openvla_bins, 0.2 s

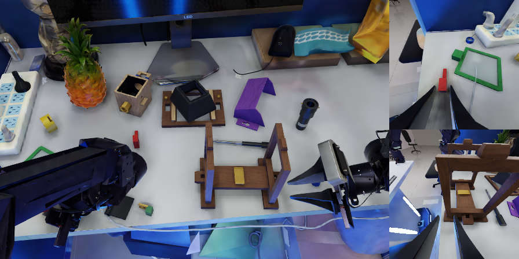R 197 118 591, -92 22 31, 1 -80 60, 27. L -294 159 620, -83 30 47, 6 -79 61, 26. Camera 607, 0 -61 -80

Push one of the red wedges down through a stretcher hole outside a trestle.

128 128 128 128 128 128 78 125 129 129 128 128 128 68
